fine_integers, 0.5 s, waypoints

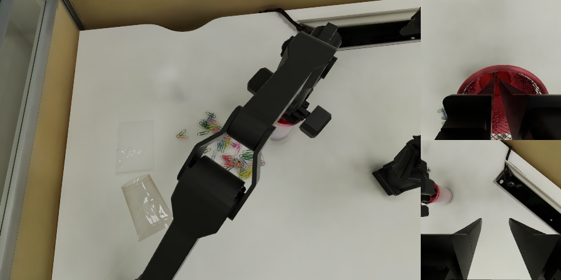R 255 -411 216, 30 15 -94, 37 -93 -3, 50. L 249 -145 51, 8 -15 -98, -93 -37 -2, 5. Camera 49 141 598, 36 -16 -92, -43 -91 0
25473,-41075,21600,-29591,-5694,-4924,4984,24920,-14501,5145,25281,-17123,2380,507

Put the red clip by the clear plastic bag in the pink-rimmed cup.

25480,-41087,21613,-29602,-5701,-4924,4961,24851,-14378,7061,25118,-16979,2944,2007
